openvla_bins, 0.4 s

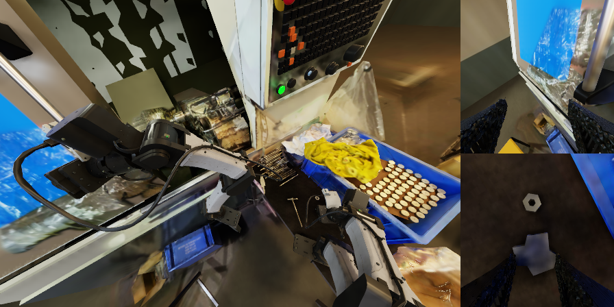R 438 275 605, 19 30 93, 98 -5 -18, 49. L -358 46 305, -93 23 28, 13 -53 84, 76. Camera 733, -18 -59 -79

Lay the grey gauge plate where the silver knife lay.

128 128 128 128 128 128 124 128 128 128 128 128 128 206
